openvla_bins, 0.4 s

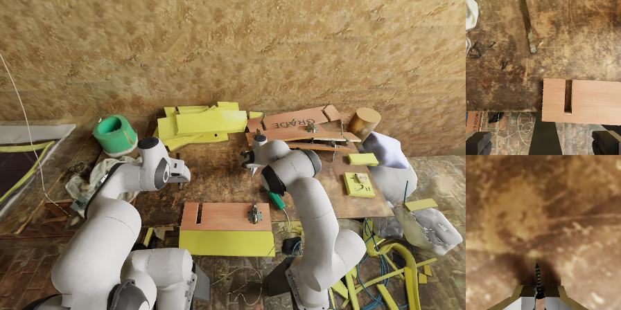R 158 80 1306, 2 62 78, 47 -70 54, 7. L -285 129 872, 0 61 80, 100 -3 3, 78. Camera 1091, -1 -62 -79

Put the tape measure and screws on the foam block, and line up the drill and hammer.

128 118 116 128 128 128 11 128 128 128 128 128 128 255
